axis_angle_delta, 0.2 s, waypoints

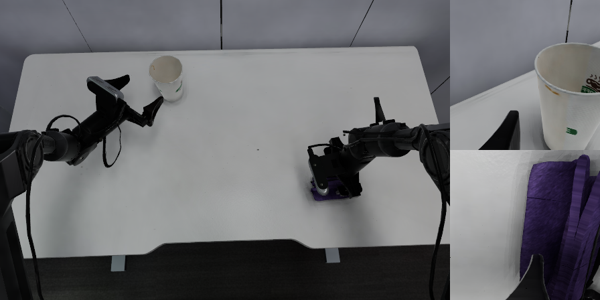R 329 -264 43, -1 0 -100, 98 19 -1, 69. L 537 207 130, 77 -58 -25, -60 -80 2, 99. Camera 88 17 858, 36 -1 -93, -3 -100 0

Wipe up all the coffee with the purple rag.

right position: -0.3 0.0 5.4; rotation: -0.04 0.97 0.25 0.4; gripper: 7.0
left position: 0.0 0.0 0.0; gripper: 10.0
